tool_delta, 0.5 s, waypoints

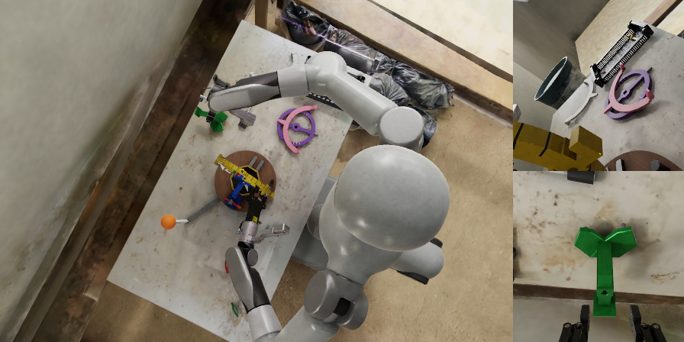R -175 1304 399, -24 97 9, -33 0 -94, 41. L 10 1302 105, 23 29 93, 59 72 -37, 20. Camera 1434, 0 99 13, 100 0 0

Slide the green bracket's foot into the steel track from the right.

R515496539500499500501 L500500500500500500480
